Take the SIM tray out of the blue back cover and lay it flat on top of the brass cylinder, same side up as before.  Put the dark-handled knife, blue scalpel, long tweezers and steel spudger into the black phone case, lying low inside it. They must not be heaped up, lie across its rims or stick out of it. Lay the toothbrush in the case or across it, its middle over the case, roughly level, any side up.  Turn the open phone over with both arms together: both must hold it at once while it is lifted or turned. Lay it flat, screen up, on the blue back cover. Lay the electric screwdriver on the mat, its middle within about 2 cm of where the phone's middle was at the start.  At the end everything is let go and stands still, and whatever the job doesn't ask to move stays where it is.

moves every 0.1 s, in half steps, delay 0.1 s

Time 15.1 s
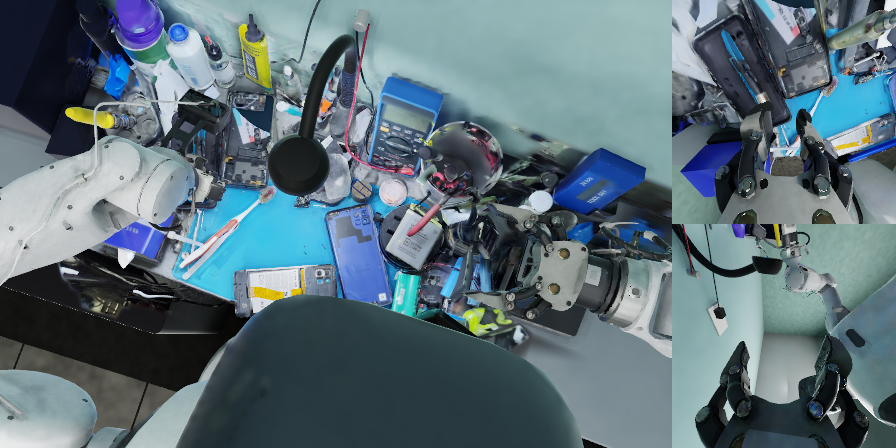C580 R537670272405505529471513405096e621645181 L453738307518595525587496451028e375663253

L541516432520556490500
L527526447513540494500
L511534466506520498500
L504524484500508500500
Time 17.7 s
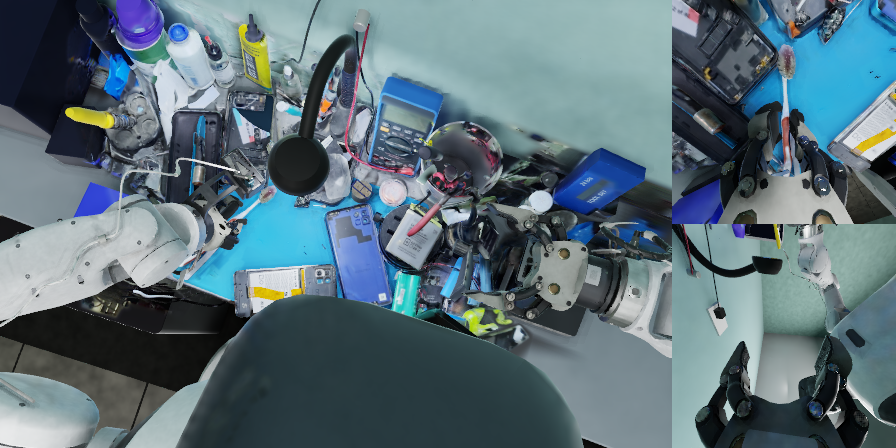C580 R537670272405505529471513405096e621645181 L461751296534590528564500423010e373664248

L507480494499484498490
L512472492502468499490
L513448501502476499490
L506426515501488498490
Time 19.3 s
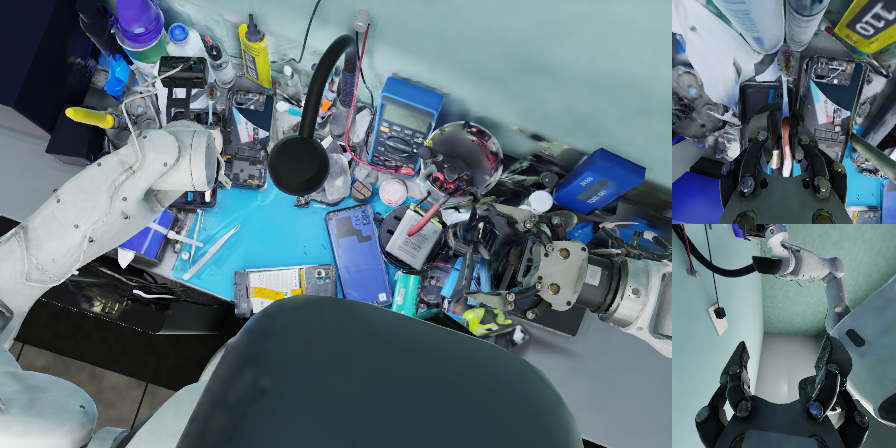C580 R537670272405505529471513405096e621645181 L450745332500588547600501499011e389682253

L501498504500500500506
L500496506
L500494506
L500494506
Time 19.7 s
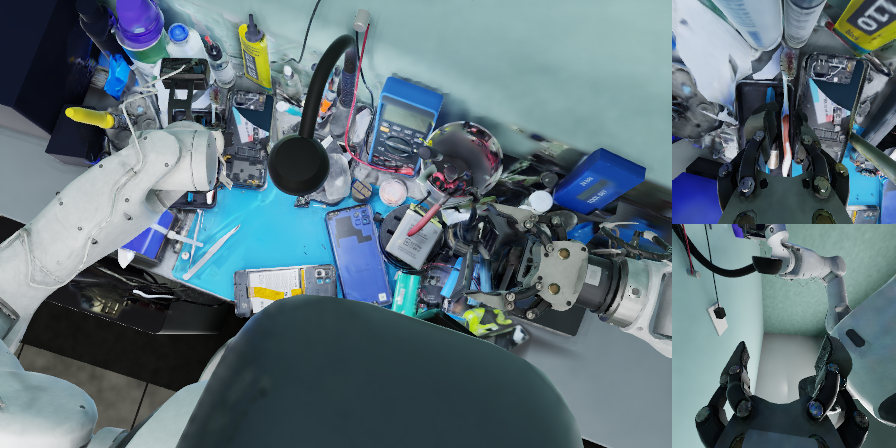C580 R537670272405505529471513405096e621645181 L450746332500589547600501499019e390683252

L500494506
L499496504
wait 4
L500488500
L500478500
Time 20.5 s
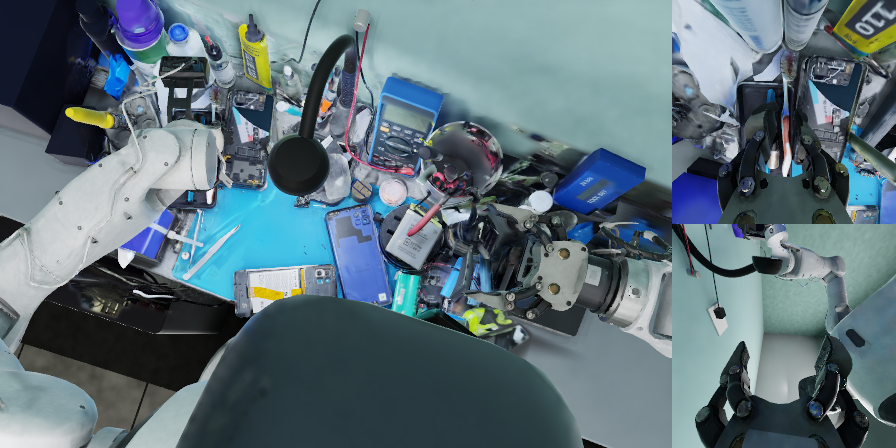C580 R537670272405505529471513405096e621645181 L450745333500588547600501499019e390683252

L500464477488520510506
L499452452476538519506e477458529
L499464421473550524518e473454524
L500486390470554527515
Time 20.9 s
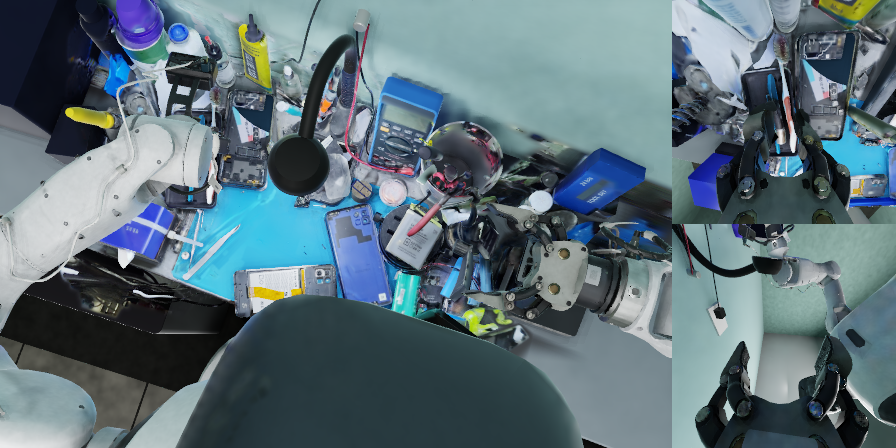C580 R537670272405505529471513405096e621645181 L450738325500593536597508479027e387677256

L500502375466556528523
L505502378468558528516
L513502382468560528521e507406585
L515500390471564529514
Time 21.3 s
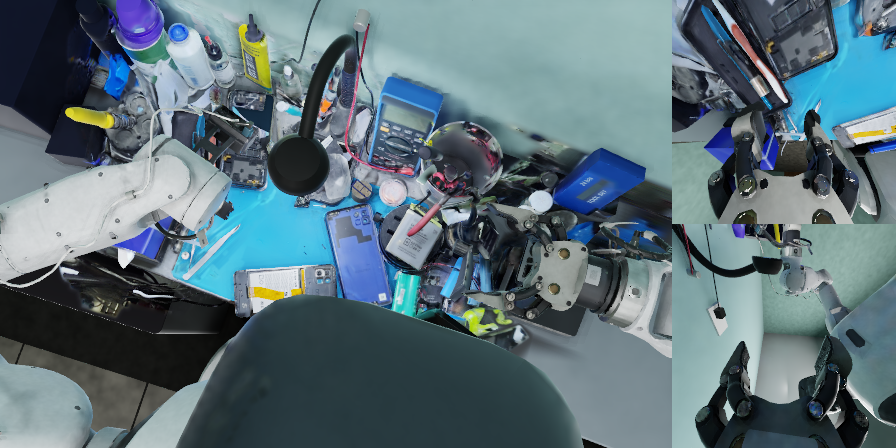C580 R537670272405505529471513405096e621645181 L451738299492599514578515439054e385666264

L528500401475568528518
L538504404474570526512
L542506412473570524517
L544508413475568523511
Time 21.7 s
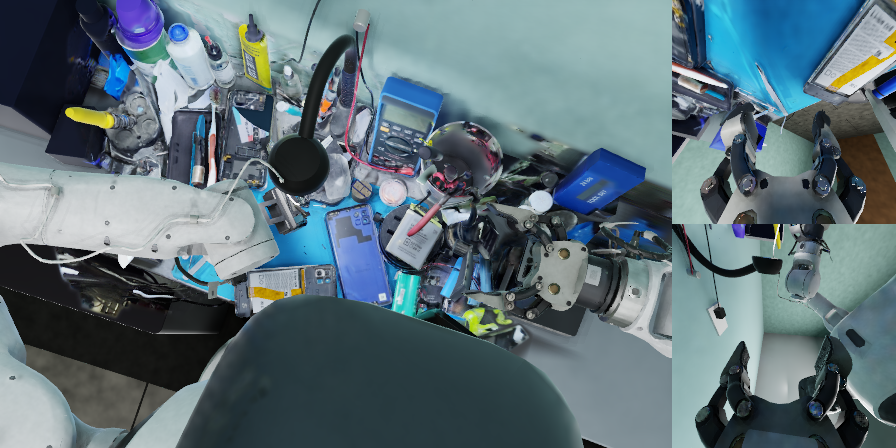C580 R537670272405505529471513405096e621645181 L458739276477597500537509407076e399653282

L531518441484548517509
L516528469491528511500
L503518487495510505500e539490512
L498506492e521484509
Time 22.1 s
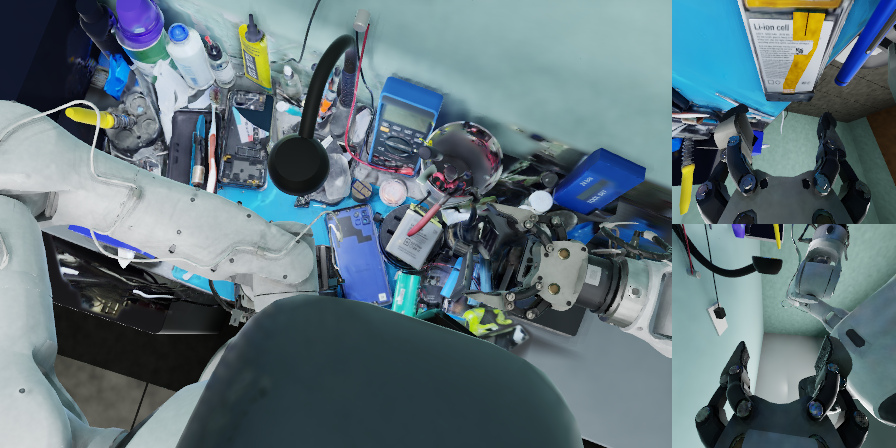C580 R537670272405505529471513405096e621645181 L464743265467594497507500400087e417652291

L498500507
hold
hold
L499516498
L499530498500502500500
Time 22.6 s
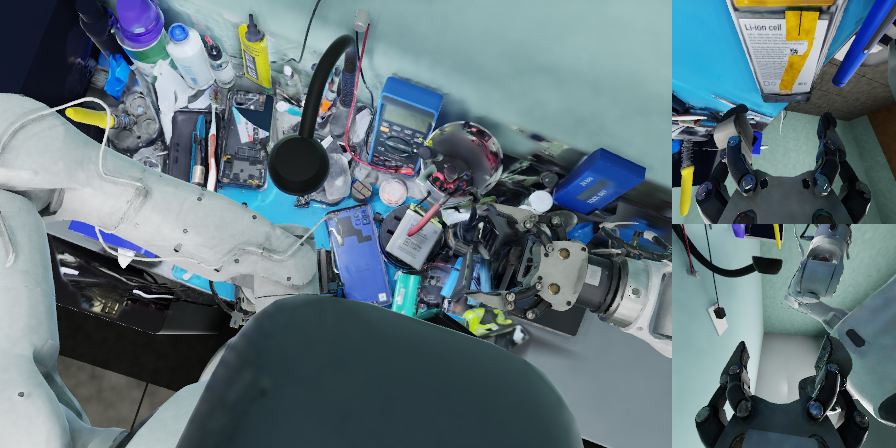C580 R537670272405505529471513405096e621645181 L464744265467594498506500400087e420650292

L495540497e526500505
L495542497e531494508
L495528505
L496518501
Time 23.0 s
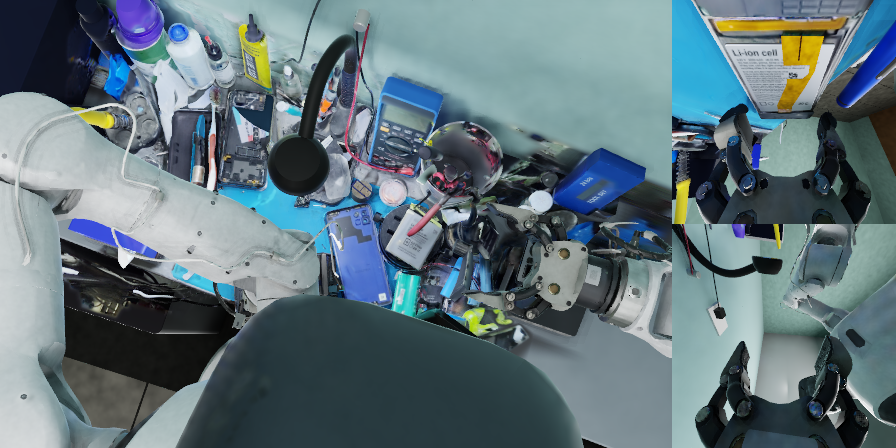C580 R537670272405505529471513405096e621645181 L464751265467594498505500400087e423651292

L499510498501500502468
L499506498501500502468e516490504
L498502499500500500476e512488505
L498502501500502500476
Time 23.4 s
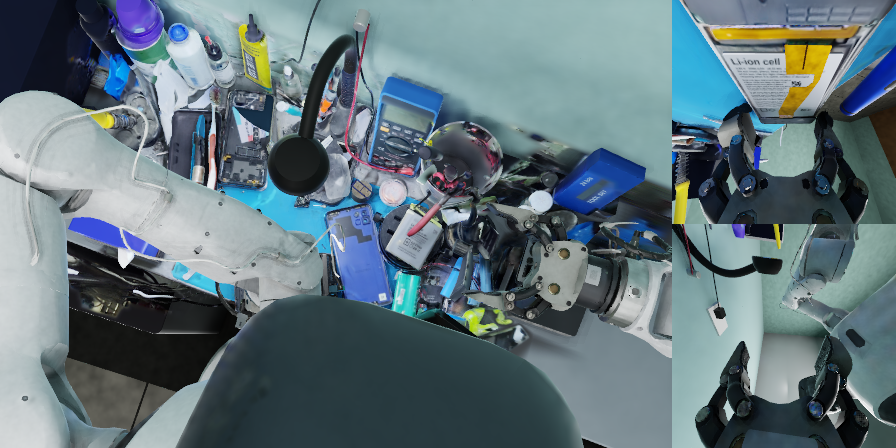C580 R537670272405505529471513405096e621645181 L464752265466594498506500400080e425650293

L498502499500502500476
hold
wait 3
L496496501
L495490504
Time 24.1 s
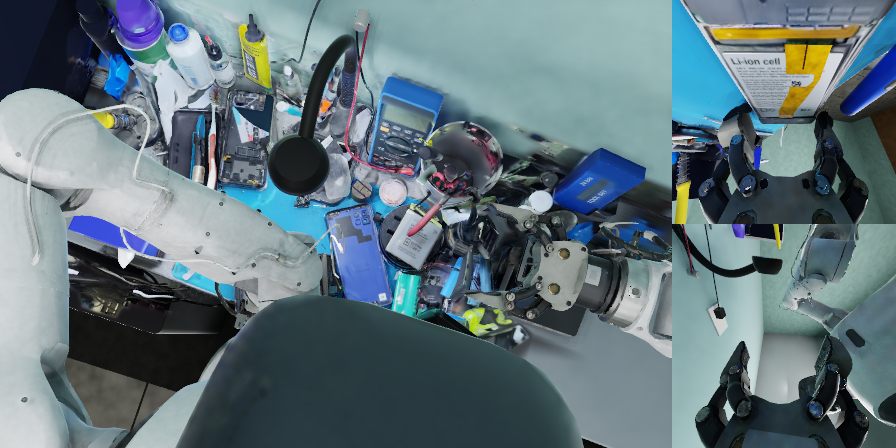C580 R537670272405505529471513405096e621645181 L464752265466594499505500400080e426649293

L496474507
L499462511499500496490e498448509
L525450516500504484490e492436508
L546444523501508475490
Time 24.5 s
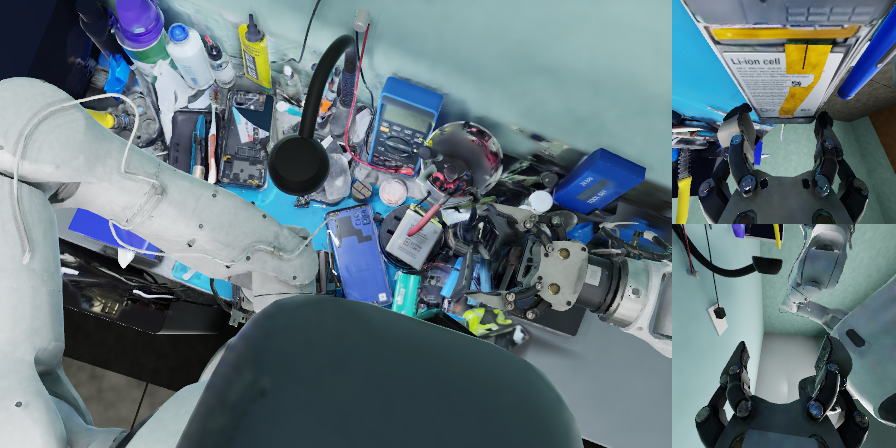C580 R537670272405505529471513405096e621645181 L464747266469595498504499400080e424643294

L565440517499510467490
L577438516500512463490
L586434518499512459490
L592430518498514457490
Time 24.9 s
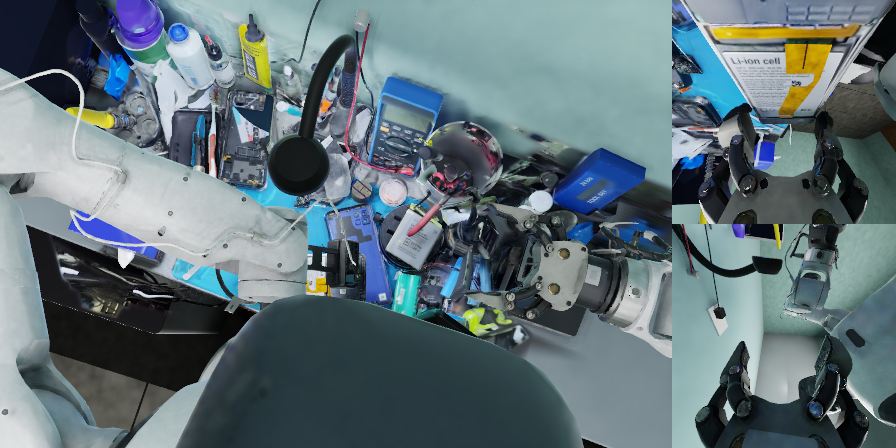C580 R537670272405505529471513405096e621645181 L480733270497600498494498400080e417634293

L593428520500512454490
L592428518500512454490
L588426519500514454490
L588424519499514452490e461508486
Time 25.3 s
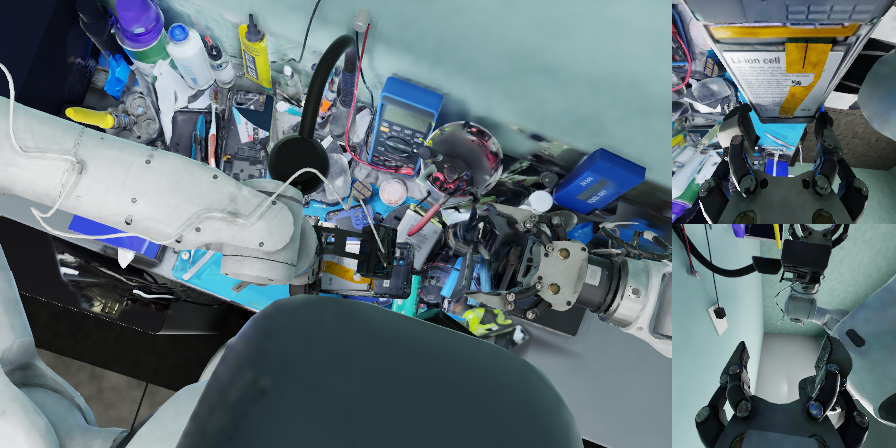C580 R537670272405505529471513405096e621645181 L497721273526597496485500401080e410631291

L583418521499514451490e458514483
L578416518497512451490
L569416522497512453490
L560416523498512455490
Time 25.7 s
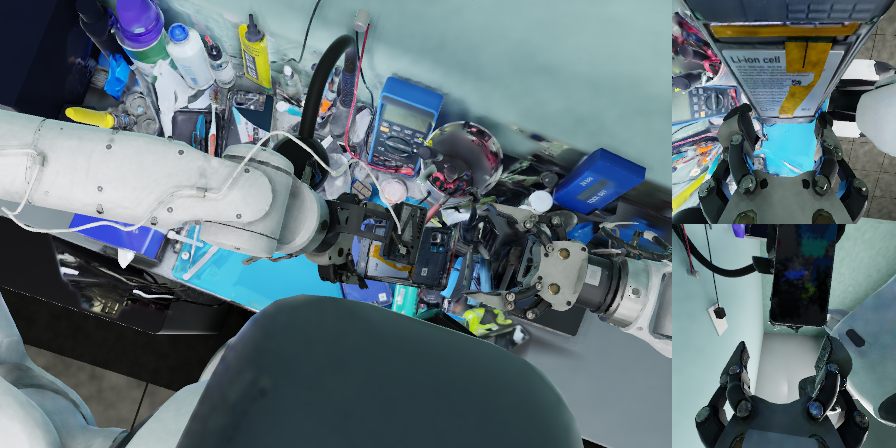C580 R537670272405505529471513405096e621645181 L515704276557581490475506403080e403633288

L541440520499508467490
L527462513500504479490e488518495
L512484505499502490490e493516496
L502494501
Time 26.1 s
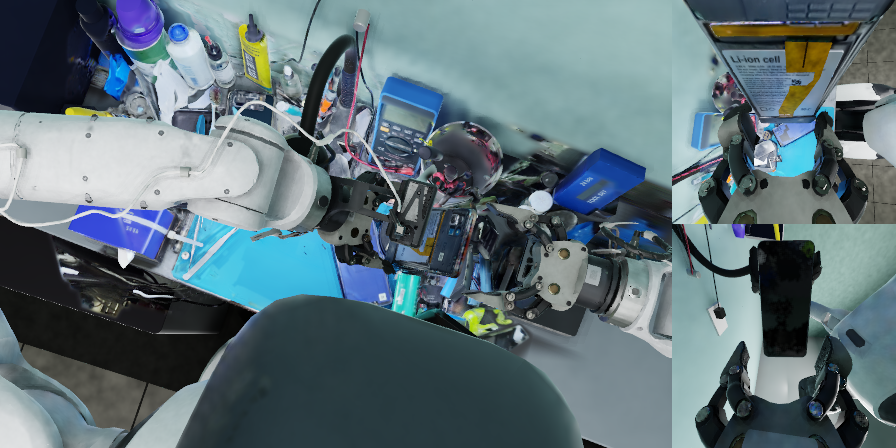C580 R537670272405505529471513405096e621645181 L523693279572567486471511405080e400634287

hold
hold
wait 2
R485502504
R469504509499500502500
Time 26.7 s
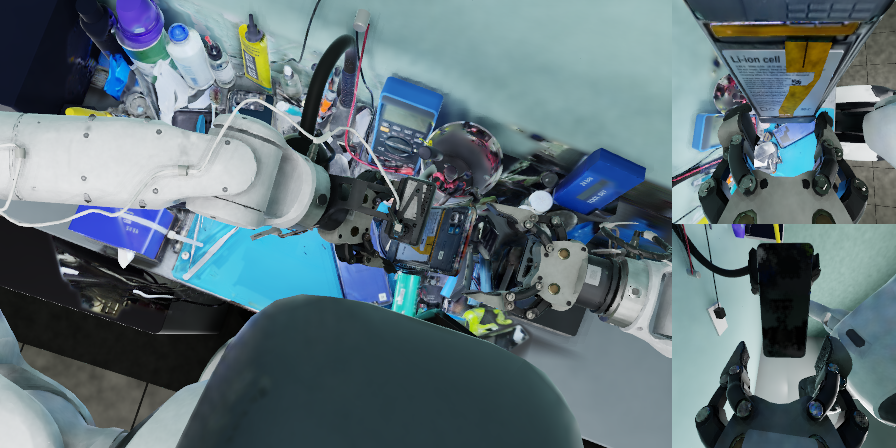C580 R537670272405506530471513405096e621645181 L523692279573567485471511405079e399635286

R448504508499498504495
R441506512499498502495
R452502507499498502495
R468500503
